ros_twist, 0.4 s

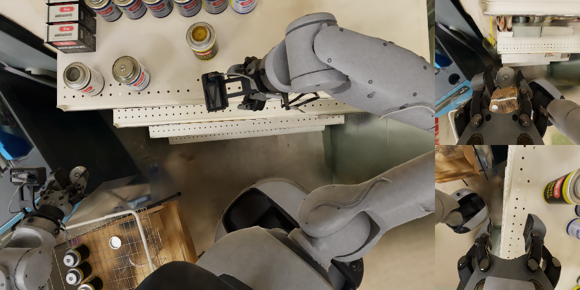R 337 -303 69, 36 36 -86, 81 -59 9, 68. L 499 132 18, 50 -50 -71, -69 -72 3, 43. Camera 204 -217 715, 13 5 -99, -70 -70 -13

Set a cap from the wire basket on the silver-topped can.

right_twist: {linear: {x: 0.000, y: 0.000, z: 0.000}, angular: {x: 0.00, y: 0.00, z: 0.00}}
right_gripper: {position: 0.068}
left_twist: {linear: {x: 0.123, y: -0.158, z: 0.133}, angular: {x: 0.03, y: 0.02, z: 0.07}}
left_gripper: {position: 0.000}
